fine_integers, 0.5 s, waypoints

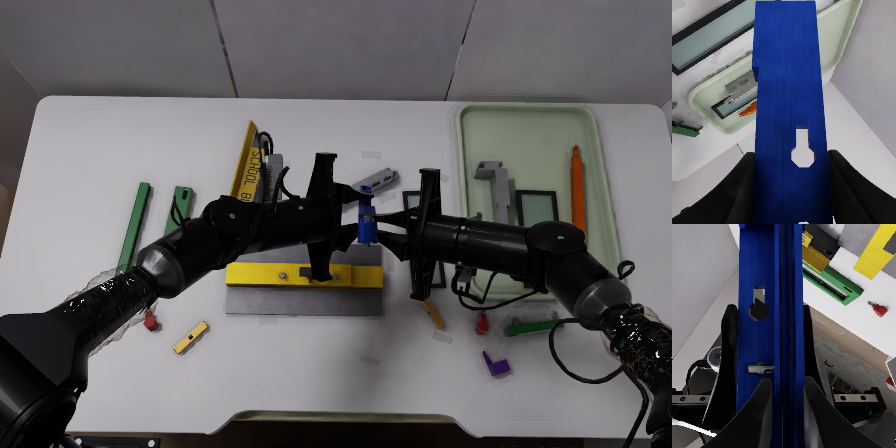R 307 -51 237, 32 85 -43, -82 2 -57, 14. L 337 -36 213, 37 -74 -57, 82 -2 57, 36. Camera 32 2 929, 37 0 -93, 2 -100 1
30690,-5117,23699,-16428,11889,3374,1438,33677,-3604,21350,17506,12992,-1973,3606

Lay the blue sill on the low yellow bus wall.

30589,-5120,23557,-16461,11925,3408,0,33369,-2983,21923,17502,12992,-1973,4802
